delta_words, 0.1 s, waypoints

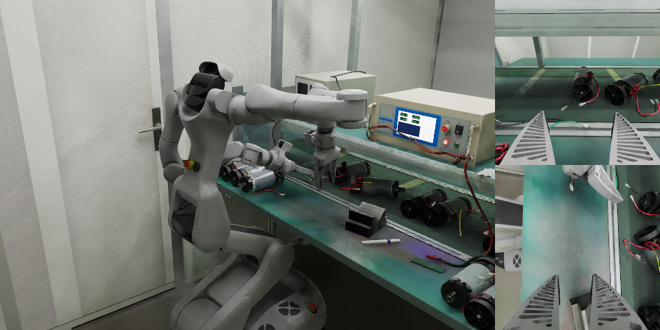R 305 651 1577, 11 96 25, 79 -23 57, 57. L 263 701 1862, 74 40 54, 59 1 -81, 119. Base. Camera 815, 0 34 94, 100 0 0

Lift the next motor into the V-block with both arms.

R right 0 tipaway 0 open 1 L right 0 tipaway 0 open 1 B485503500
